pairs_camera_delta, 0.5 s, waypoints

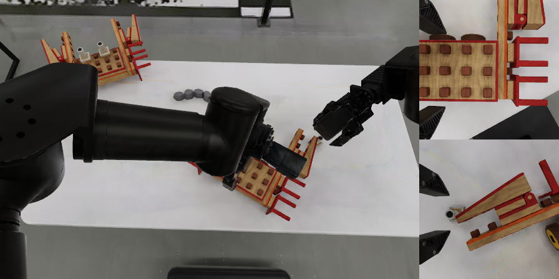R 342 -16 723, 0 38 92, -60 -74 30, 56. L 88 83 677, 9 44 90, -52 79 -33, 103. Camera 740, 0 -39 -92

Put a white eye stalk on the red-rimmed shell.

R: position x=-2 y=+22 z=+58 rotation rx=-0.4 ry=+0.5 rz=+0.6 grip=-1 | L: position x=+0 y=+0 z=+0 rotation rx=+0.0 ry=-0.1 rz=+0.0
